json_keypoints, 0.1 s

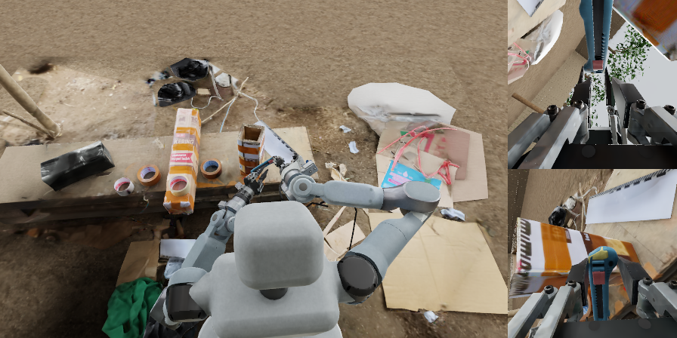R 551 -92 216, 82 19 -55, -40 -49 -77, 33. L 508 -41 217, 79 -61 -5, 41 47 78, 21. Camera -139 46 1186, 56 -3 -83, -8 -100 -2
{"right": {"points": [453.2, -114.4, 281.6, 561.7, -78.9, 236.2, 540.5, -105.0, 195.6]}, "left": {"points": [413.0, 32.3, 223.0, 516.6, -30.9, 233.4, 499.8, -50.3, 201.4]}}

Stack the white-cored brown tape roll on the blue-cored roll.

{"right": {"points": [453.3, -114.7, 281.6, 555.3, -87.4, 223.7, 547.2, -97.3, 208.3]}, "left": {"points": [408.5, 60.9, 238.1, 510.3, -5.7, 244.9, 493.2, -22.4, 211.1]}}
